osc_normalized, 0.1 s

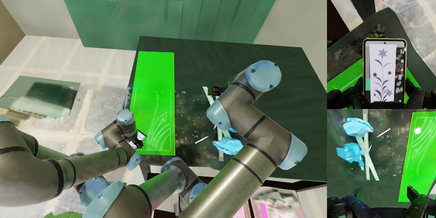R 373 -285 420, 49 -2 -87, 2 100 -2, 88. L 300 130 11, 0 0 -100, 57 82 0, 81. Camera -81 -40 989, 54 0 -84, 5 -100 3

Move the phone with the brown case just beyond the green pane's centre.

[0.000, 0.000, 0.000, 0.000, 0.000, 0.000, -1.00, 0.001, 0.000, 0.032, 0.000, 0.000, 0.000, -0.57]
